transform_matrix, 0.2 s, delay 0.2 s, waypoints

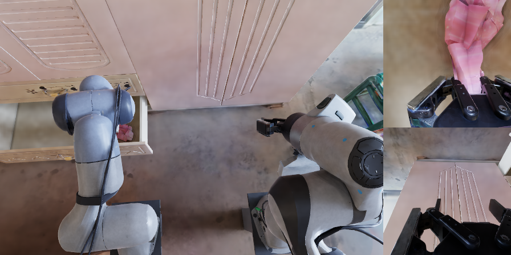R 247 -202 805, 50 1 -86, -1 100 0, 88. L 468 482 160, 1 3 -100, -100 2 -1, 29. Camera 31 47 1445, 31 -1 -95, -7 -100 -1
right matrix: -0.864 -0.011 0.503 0.247 -0.007 1.000 0.010 -0.202 -0.503 0.005 -0.864 0.805; gripper: 0.088
left matrix: -0.020 -1.000 0.010 0.468 -0.999 0.021 0.034 0.482 -0.034 -0.009 -0.999 0.160; gripper: 0.029

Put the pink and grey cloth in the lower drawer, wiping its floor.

left matrix: 0.015 -1.000 0.002 0.461 -1.000 -0.015 0.017 0.467 -0.017 -0.002 -1.000 0.160; gripper: 0.000
